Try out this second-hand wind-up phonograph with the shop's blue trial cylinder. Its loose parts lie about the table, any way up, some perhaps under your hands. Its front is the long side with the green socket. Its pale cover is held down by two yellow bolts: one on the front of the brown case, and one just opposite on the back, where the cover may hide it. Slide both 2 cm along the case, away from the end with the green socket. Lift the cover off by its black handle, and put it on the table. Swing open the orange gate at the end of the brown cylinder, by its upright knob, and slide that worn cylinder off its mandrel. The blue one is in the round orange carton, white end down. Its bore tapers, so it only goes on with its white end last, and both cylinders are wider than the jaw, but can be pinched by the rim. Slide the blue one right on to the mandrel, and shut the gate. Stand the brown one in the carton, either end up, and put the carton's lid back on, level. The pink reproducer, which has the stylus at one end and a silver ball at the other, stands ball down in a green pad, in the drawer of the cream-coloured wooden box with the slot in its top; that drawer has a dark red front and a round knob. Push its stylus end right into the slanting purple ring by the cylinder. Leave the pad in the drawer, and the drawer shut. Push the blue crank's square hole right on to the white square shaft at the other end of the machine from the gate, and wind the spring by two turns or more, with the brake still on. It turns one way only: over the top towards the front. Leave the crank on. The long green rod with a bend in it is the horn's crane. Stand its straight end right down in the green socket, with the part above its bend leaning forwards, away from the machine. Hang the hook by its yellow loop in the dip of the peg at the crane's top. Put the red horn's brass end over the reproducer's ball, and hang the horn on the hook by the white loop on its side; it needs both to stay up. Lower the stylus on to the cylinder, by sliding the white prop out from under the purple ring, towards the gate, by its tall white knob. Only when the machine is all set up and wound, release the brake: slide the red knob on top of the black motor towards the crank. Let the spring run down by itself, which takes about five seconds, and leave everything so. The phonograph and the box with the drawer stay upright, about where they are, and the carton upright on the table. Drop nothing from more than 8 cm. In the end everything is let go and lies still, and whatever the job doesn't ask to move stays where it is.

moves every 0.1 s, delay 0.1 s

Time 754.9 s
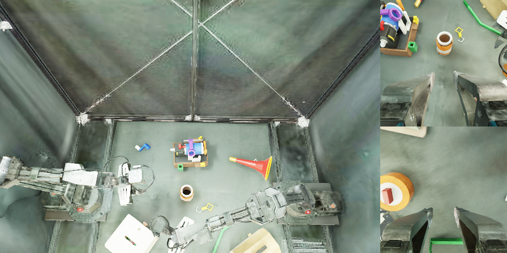C563 R498790261501600500458501409030 L462753307564576508486502599025

hold
R496500488504500506500
R492499477508501513500
R490498466510500517500
R490497461510499519500
R490501466509499518500
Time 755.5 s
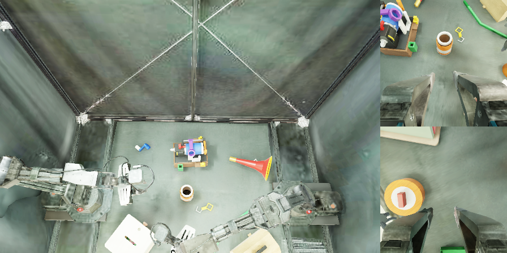C563 R495789253486599509455502411030 L462753307564576508486502599025

R490502474507499516500
R491503480506499513500
R494502490504499507500
R496505492504499506500
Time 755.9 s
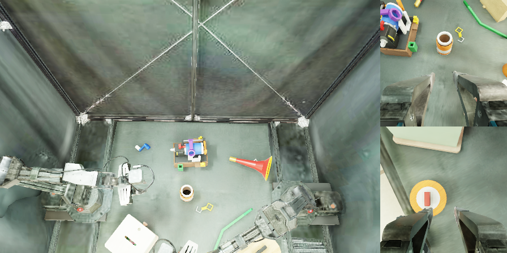C563 R492789244468593516456500410030 L462753307564576508486502599025

R496508492504500506500
R497510490503499505500
R498511490503499504500
R498513492503499503500
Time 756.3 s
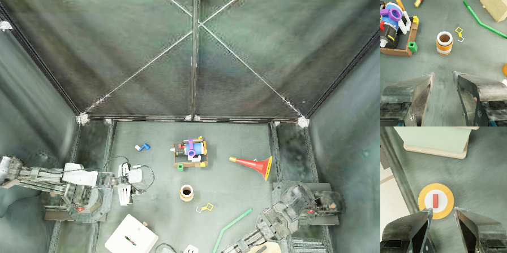C563 R490787240459590518456498410030 L462753307564576508486502599025

R498515493504499503500
R499517493504499503500
R500517494504499502500
R501516496503499500500
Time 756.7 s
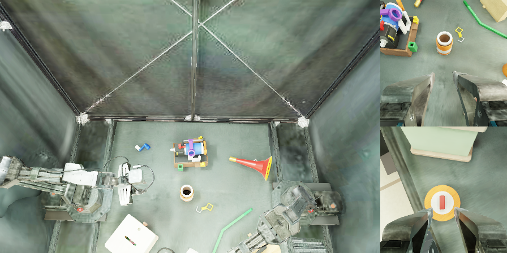C563 R489788238455587519457498410030 L462753307564576508486502599025

R501514498
R501513501
R501514501
R501514501
R501513501
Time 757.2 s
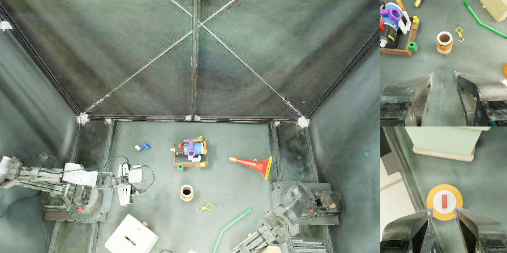C563 R489789237454587520457498410030 L462753307564576508486502599025

R501509501
R501505500
R501504500
R500503500
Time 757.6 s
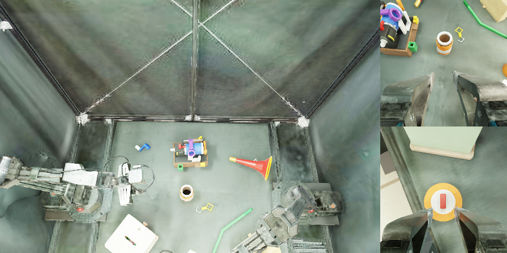C563 R489791238455587521457500410030 L462753307564576508486502599025

hold
hold
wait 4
R497504503
R494507505500501501500
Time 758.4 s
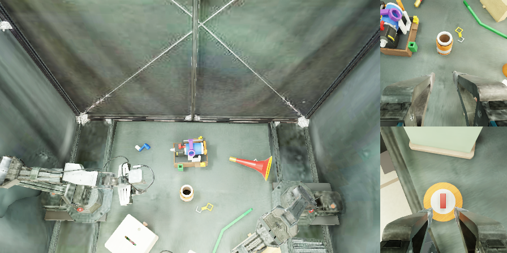C563 R489792238455587521457500410030 L462753307564576508486502599025

R494507506
R494508507
R495508507
R494507507
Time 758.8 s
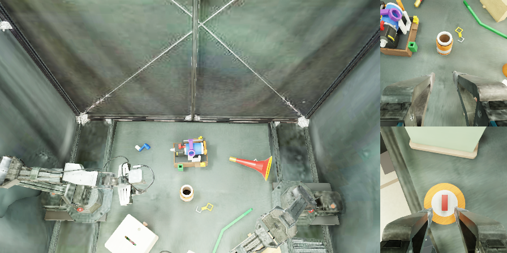C563 R488795238454587521458500409030 L462753307564576508486502599025

R495505506
R496504503
R495504502
R495505501
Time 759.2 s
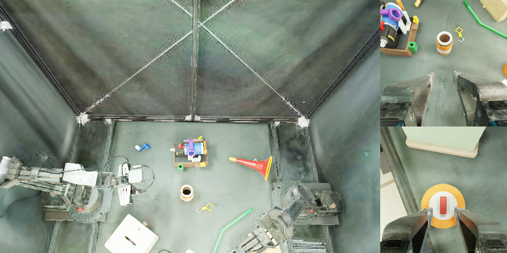C563 R488797238455587522458501409030 L462753307564576508486502599025

R495502501
R496498502
R496496502
R496496502
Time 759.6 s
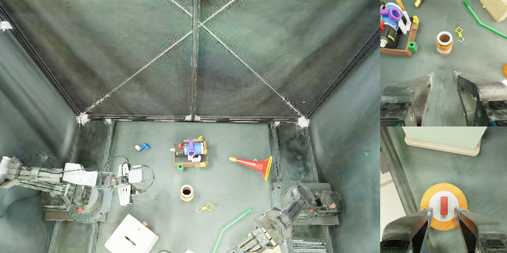C563 R487799238455587522458501409030 L462753307564576508486502599025

R496497502
R496497502
R497498503
R498499502
hold
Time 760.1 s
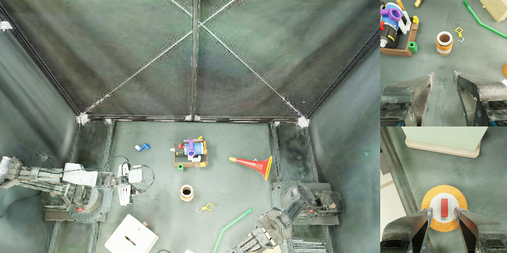C563 R487799239455587522457500410030 L462753307564576508486502599025

hold
hold
hold
R500500500500499500470
R500500500500499500470
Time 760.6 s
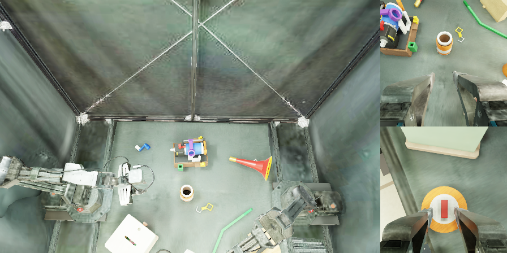C563 R486798239455586521457500410023 L462753307564576508486502599025

R501501501500499499484
R501500501500500499492
R501501501500500499492
R500500501500500500492
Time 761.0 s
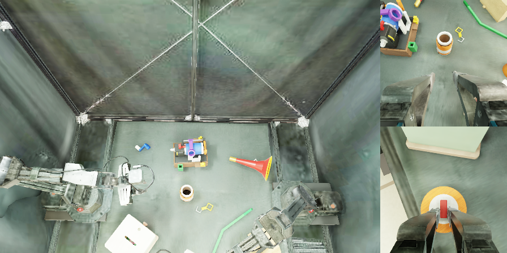C563 R486798238454586521457500410010 L462753307564576508486502599025

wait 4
R500488500
R501476500
R501466503499498500492
R499456505498496501492
R498456516498495502492
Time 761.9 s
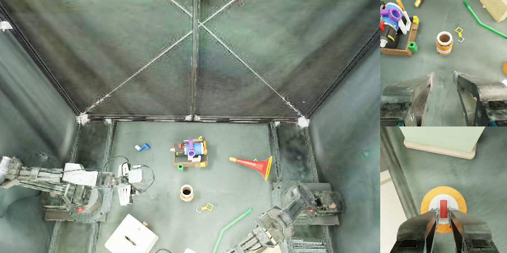C563 R487793240457588521460502409010 L462753307564576508486502599025

R500464528498494501492
R502472532499494500492
R502476535499495500492
R504477534499495500492
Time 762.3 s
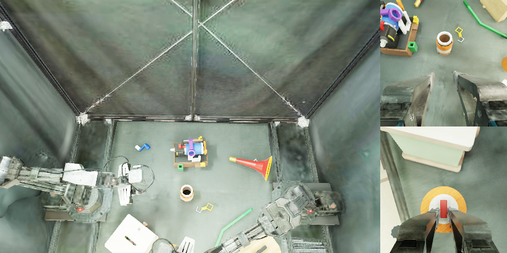C563 R488785249457588517466502406010 L462753307564576508486502599025

R505478533499495501492
R506478535499495501492
R506478535499495502492
R506479535499496502492
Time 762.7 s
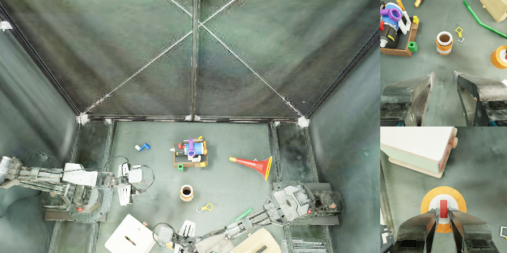C563 R490778264457589514472502404010 L462753307564576508486502599025

R507482536499496502492
R508483536499496502492
R508485536499496502492
R509487536499497503492
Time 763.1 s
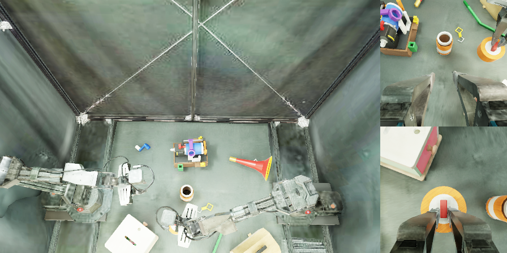C563 R492774276455589512477501403010 L462753307564576508486502599025

R509490537499498503492
R509493535499498503492
R510496536
R511499536
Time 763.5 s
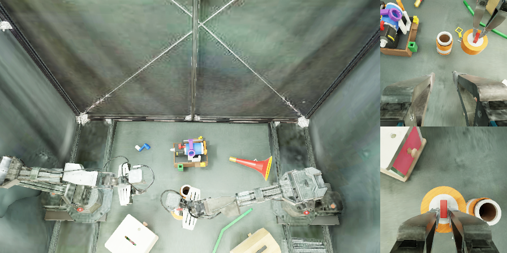C563 R495772290453588510480500402010 L462753307564576508486502599025

R510500532500499502492
R507500521
R505501516
R505503513
